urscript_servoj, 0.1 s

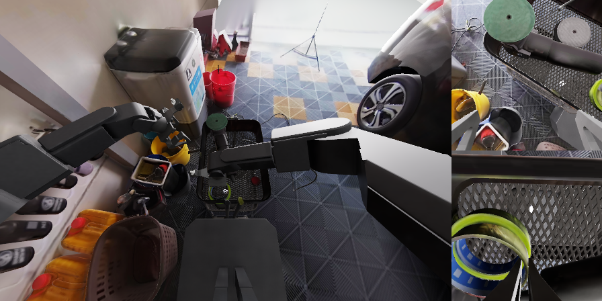R joints -52 4 107 -74 -52 6 64, 418 61 51, 0 1 -100, 100 2 0, 6. L joints 38 -49 -56 92 55 -22 -47, 557 199 213, 32 -47 -82, -84 -54 -1, 99. Torso joints 41. Base. Camera 218 25 656, 50 1 -87, 0 -100 -1
servoj([-0.9039, 0.0707, 1.8708, -1.2973, -0.9026, 0.1074, 1.1153]) # right
rq_move(238) # right
servoj([0.6679, -0.8547, -0.9729, 1.5970, 0.9595, -0.3878, -0.8230]) # left
rq_move(3) # left
set_torso([0.041])
set_base([0.000, 0.000, 0.0000])

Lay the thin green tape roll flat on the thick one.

servoj([-0.8974, 0.0642, 1.8750, -1.2771, -0.8984, 0.1164, 1.1005]) # right
rq_move(254) # right
rq_move(0) # left
set_base([0.000, 0.000, 0.0005])
